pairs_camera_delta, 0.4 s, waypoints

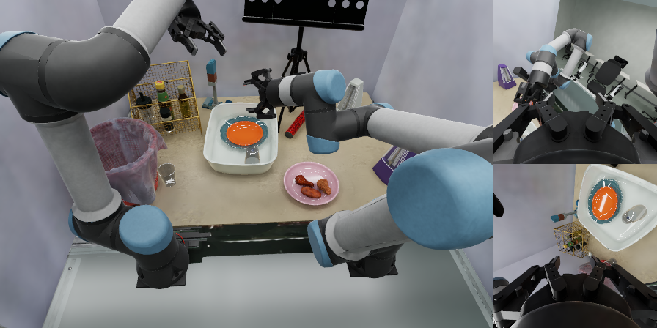R 8 -202 895, -65 -9 76, 13 97 23, 66. L -91 -277 735, 52 82 -24, -69 24 -69, 85. Camera 867, -1 -67 -75

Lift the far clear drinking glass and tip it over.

R: position x=+0 y=+0 z=+0 rotation rx=+0.0 ry=+0.0 rz=+0.0 grip=-1 | L: position x=-26 y=+91 z=+70 rotation rx=+0.0 ry=-13.6 rz=+22.7 grip=+1
